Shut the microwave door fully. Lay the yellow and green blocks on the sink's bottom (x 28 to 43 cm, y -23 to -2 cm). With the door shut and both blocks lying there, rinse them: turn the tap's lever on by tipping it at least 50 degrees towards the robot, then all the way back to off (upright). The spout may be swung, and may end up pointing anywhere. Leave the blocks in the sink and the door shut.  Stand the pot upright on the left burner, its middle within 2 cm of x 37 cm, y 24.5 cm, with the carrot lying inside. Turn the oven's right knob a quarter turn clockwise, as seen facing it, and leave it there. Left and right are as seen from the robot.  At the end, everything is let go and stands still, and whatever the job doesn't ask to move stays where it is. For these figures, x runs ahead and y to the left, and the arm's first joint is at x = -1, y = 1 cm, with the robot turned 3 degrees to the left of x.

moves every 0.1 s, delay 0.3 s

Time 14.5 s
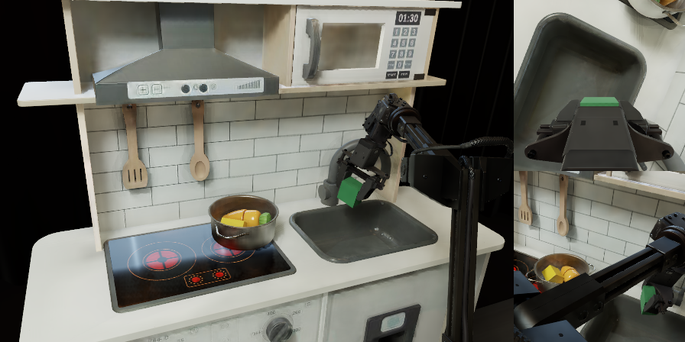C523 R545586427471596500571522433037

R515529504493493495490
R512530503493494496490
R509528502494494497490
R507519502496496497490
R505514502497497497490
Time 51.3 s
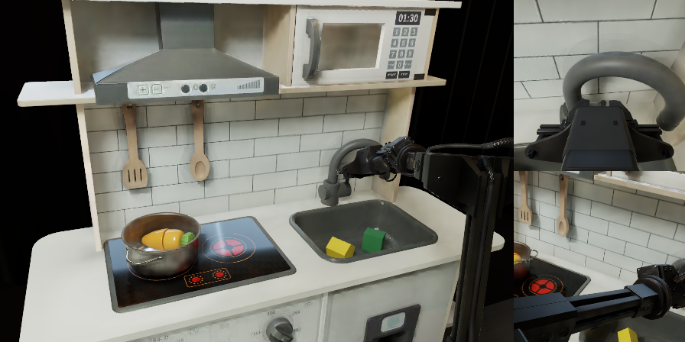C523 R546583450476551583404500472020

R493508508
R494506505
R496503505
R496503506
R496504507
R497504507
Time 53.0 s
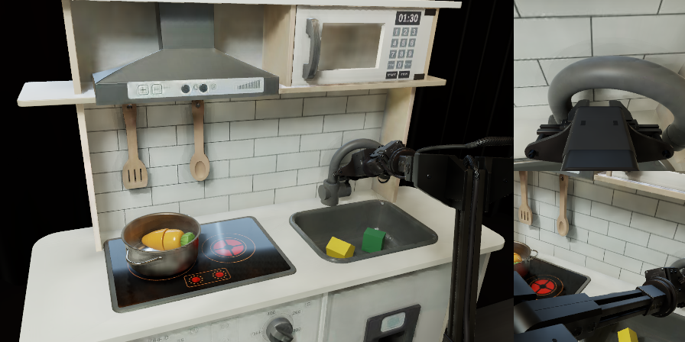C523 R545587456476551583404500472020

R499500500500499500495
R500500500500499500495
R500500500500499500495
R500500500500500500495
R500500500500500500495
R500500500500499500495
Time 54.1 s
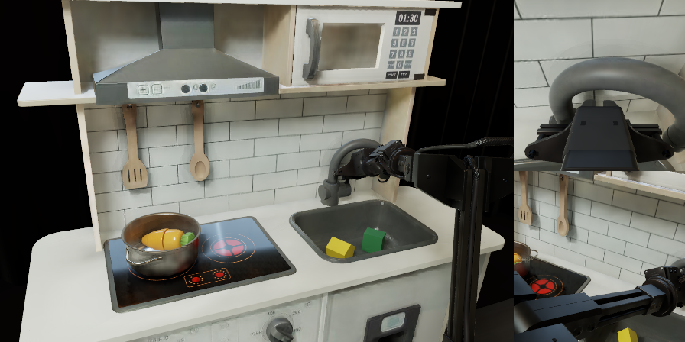C523 R545587456476551583404500472008

R510504485
R510508484
R508508486
R505510488
R504511489
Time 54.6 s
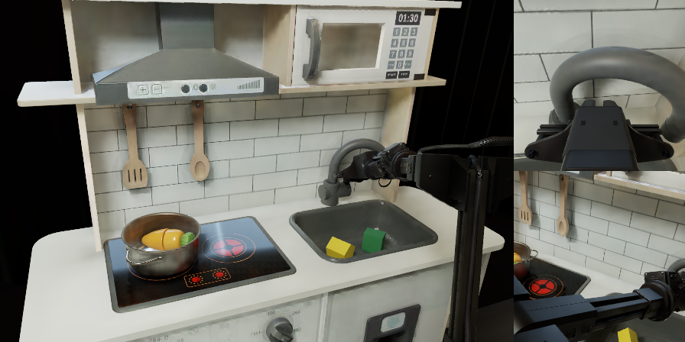C523 R547588453476550584404501472008

R503509492
R502509494
R501510495498500500500
R502511495
R502511496
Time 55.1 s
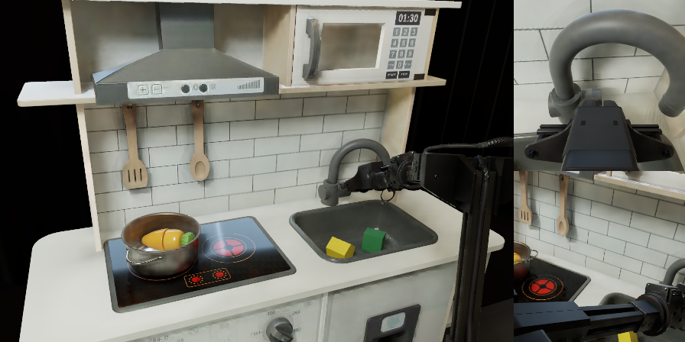C523 R548591450476549584404501472008

R501513495
R501513495497500500500
R501511495497500500500
R501509496
R501509496
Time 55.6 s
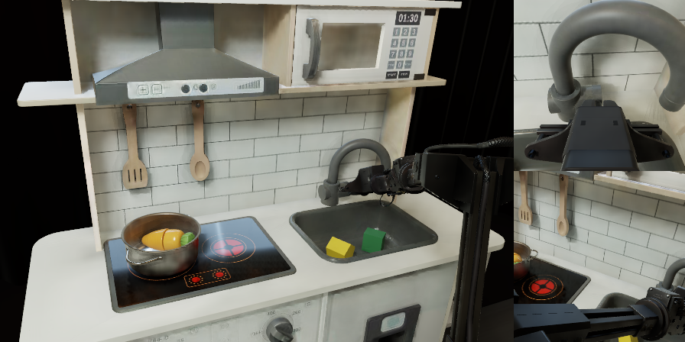C523 R548592449476548584404501472008

R501509496
R501509496497500500500
R501508497
R501505498
R501505498
R501504499
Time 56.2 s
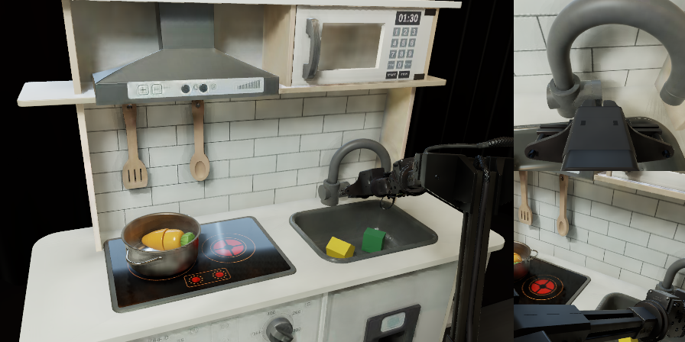C523 R548593449476549584404501472008

hold
hold
hold
R495482504501499500500
R490463508502498500500
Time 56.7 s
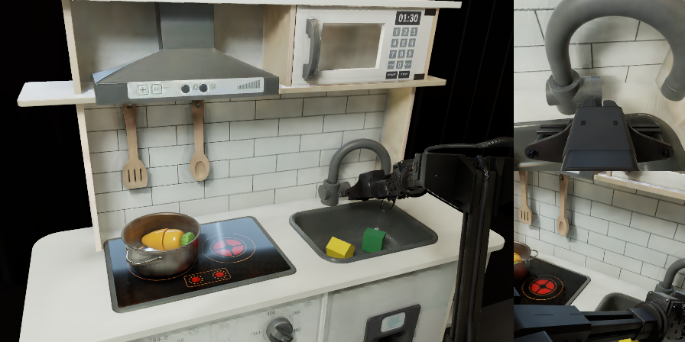C523 R548594448476551583404500472008

R489467512503498500500
R491477514504499500500
R492481515504499500500
R492485514504499500500
R492488512503499500500
R493492511
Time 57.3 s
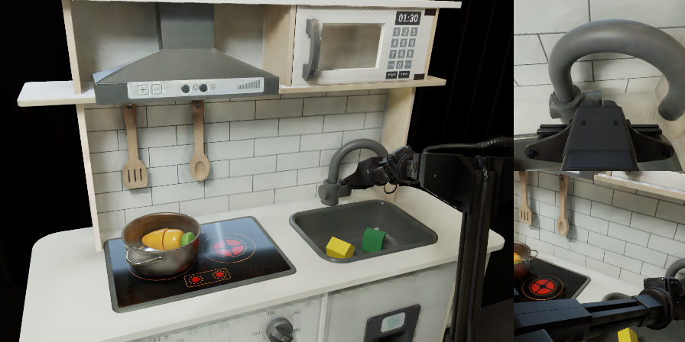C523 R547589452476553581404499472008

R494494510
R493495509
R493495509
R494495507
R496496506
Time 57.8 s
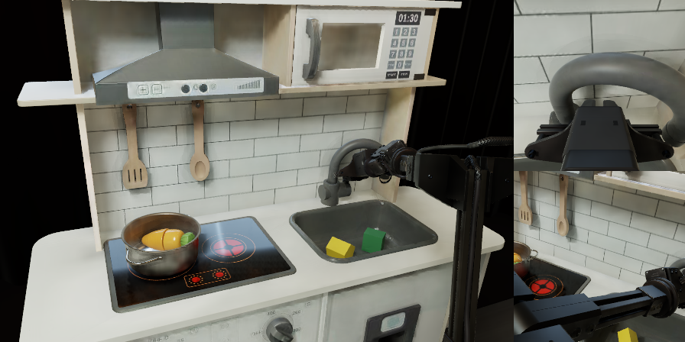C523 R546587456475552582404499471008

R495495505
R495495504
R495495504
R495495505
R495494504
R495495504
R495495505
R495494504
R495495504503499500514
R495495505503499500513
R496494503502500500507
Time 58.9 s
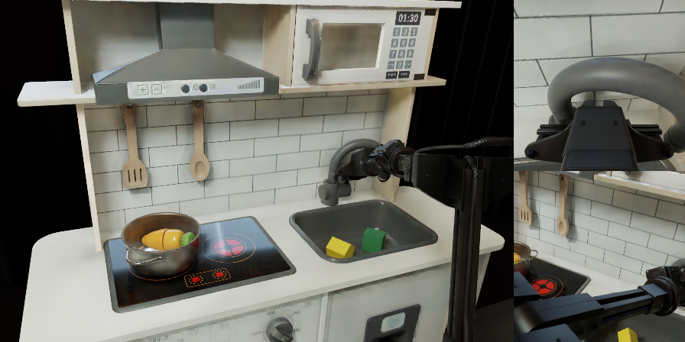C523 R545587456475553581404499471008

R496495501
R497495501
R497496501
R502491488
R506485475
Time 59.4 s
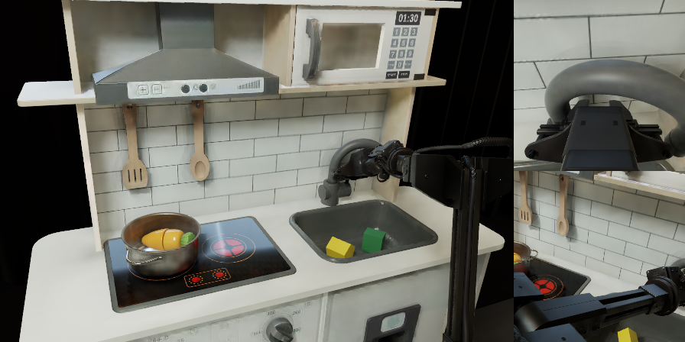C523 R545587458476552582404500472020

R506475466500501500500
R506467463
R505463462
R507463463
R506476478
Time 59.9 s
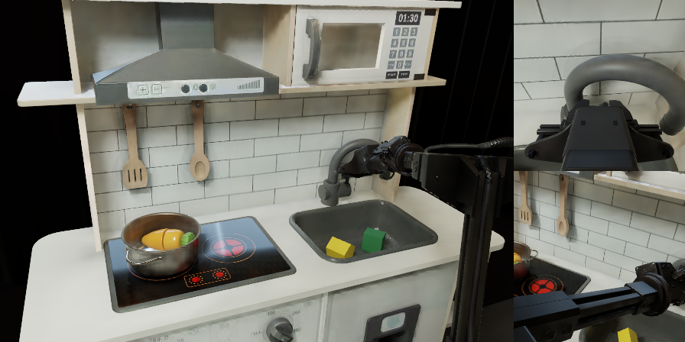C523 R545580447476551582404500472020

R505490491
R505501497
R505502498
R505503498
R504503498
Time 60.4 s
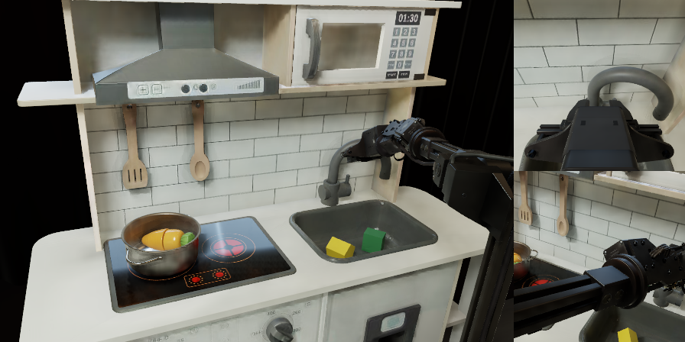C523 R544570438475550583404501470020

R504502499
R503501499
R503501500
hold
hold
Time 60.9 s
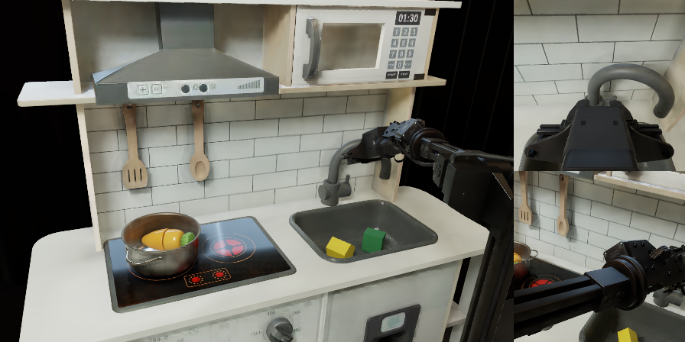C523 R545571438475551583404501471020

hold
hold
hold
hold
hold
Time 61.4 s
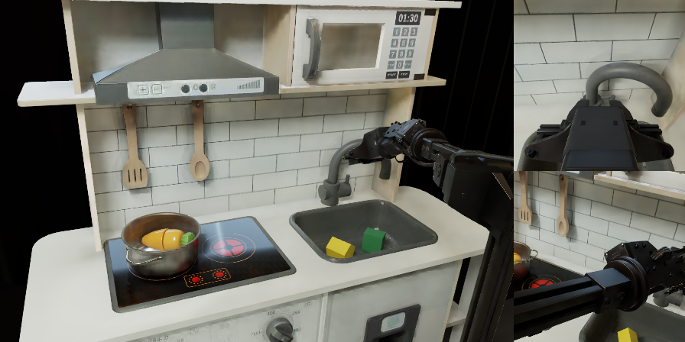C523 R545571438475551583404501471020

hold
hold
hold
hold
hold
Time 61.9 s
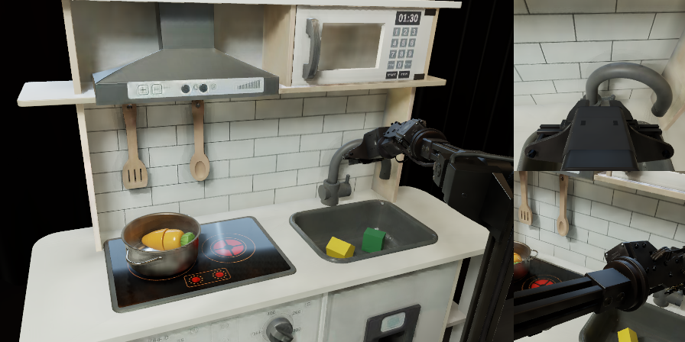C523 R545571438475551583404501471020

hold
hold
hold
hold
hold
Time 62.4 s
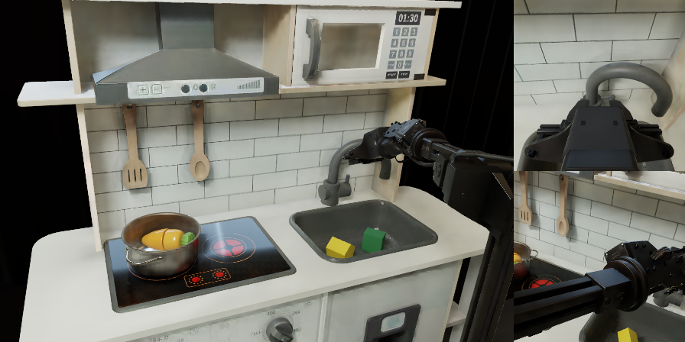C523 R545571438475551583404501471020

done
